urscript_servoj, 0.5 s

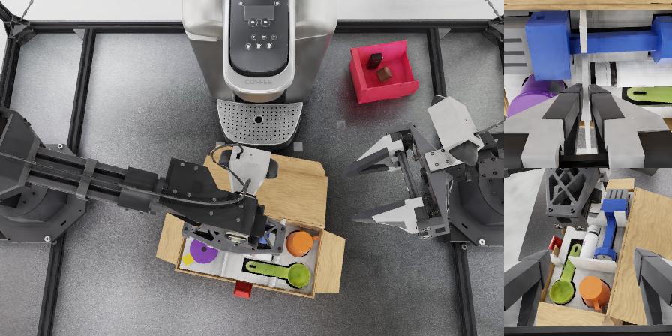R joints 6 -42 56 33 10 -19, -52 -130 277, -19 91 -37, 96 10 -26, 61. L joints -12 19 -4 -3 82 -91, -99 53 139, -2 13 -99, -18 -98 -12, 4. Camera -165 1 815, 27 2 -96, 1 -100 -2
servoj([0.1000, -0.7368, 0.9708, 0.5756, 0.1756, -0.3335]) # right
rq_move(35) # right
servoj([-0.2081, 0.3357, -0.0661, -0.0600, 1.4287, -1.5825]) # left
rq_move(240) # left

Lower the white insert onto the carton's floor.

rq_move(34) # right
servoj([-0.2354, 0.2766, 0.0835, -0.0303, 1.2554, -1.6139]) # left
rq_move(255) # left
